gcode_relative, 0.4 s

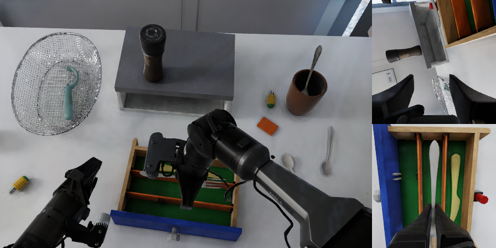R 297 -3 108, 3 17 -98, 99 -11 1, 6. L 284 180 143, 88 -35 -33, -23 28 -93, 54. Camera 5 7 861, 49 -1 -87, 2 -100 3

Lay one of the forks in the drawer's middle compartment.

T1 G91 G1 X-1.6 Y1.0 Z-44.2 A-1.4 B0.6 C0.2 S0.0
T2 G91 G1 X0.0 Y0.0 Z0.0 A0.0 B0.0 C0.0 S54.5
